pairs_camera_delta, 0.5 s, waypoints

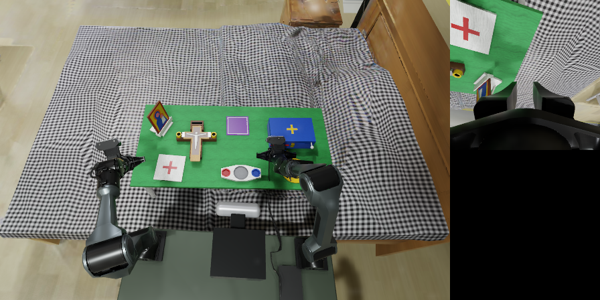R 215 -1 1184, 0 -29 96, -100 -1 -1, 15. L -370 49 974, -17 -4 98, -96 25 -16, 21. Camera 1347, 2 -47 -88

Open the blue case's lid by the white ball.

R: position x=-2 y=+1 z=+1 rotation rx=-0.1 ry=-0.1 rz=+0.1 grip=+19 | L: position x=+0 y=+0 z=+0 grip=+1
